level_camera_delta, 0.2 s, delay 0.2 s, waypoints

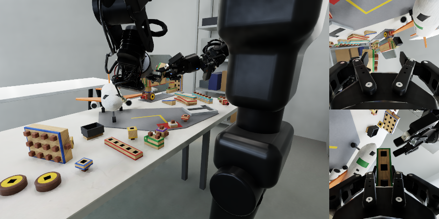R -10 78 763, -90 26 -34, 1 -79 -62, 32. L -77 90 687, 0 42 91, -97 -21 10, 67. Camera 296, 0 29 96, 100 0 0

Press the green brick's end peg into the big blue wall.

R500510485506488501468 L450510480494474500501
